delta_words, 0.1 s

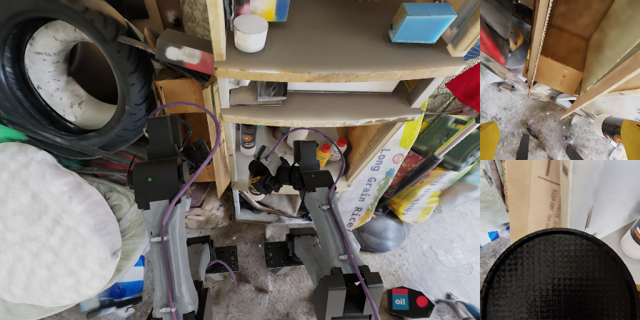R 47 673 353, -72 57 39, 48 0 88, 63. L -152 532 318, -8 79 60, 90 -21 39, 84. Camera 1349, -1 86 51, 100 2 0

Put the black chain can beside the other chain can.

R right 6 up 31 away 31 tipaway 4 cw 3 tipleft 3 close 41 L right 0 tipaway 0 open 1
